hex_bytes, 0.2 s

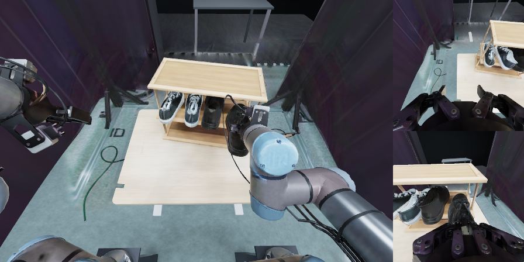R 190 456 369, 12 65 75, 99 2 -17, 16. L -353 337 291, -1 88 47, 100 1 0, 85. Camera 746, 1 79 61, 100 -1 0

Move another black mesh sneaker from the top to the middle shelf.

9087F794E7FD7F67FE5CE80080080080080080007B
